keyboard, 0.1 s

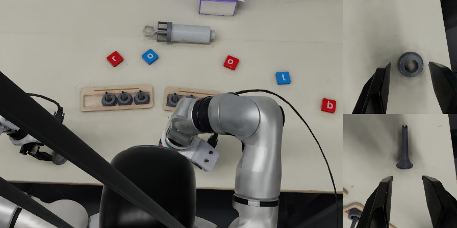R -2 909 306, -13 99 6, -45 0 -90, 34. L -260 910 315, 44 89 -11, -23 -1 -97, 43. Camera 955, 0 91 40, 100 0 0

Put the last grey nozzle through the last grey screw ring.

R> x1 L> s1 x1
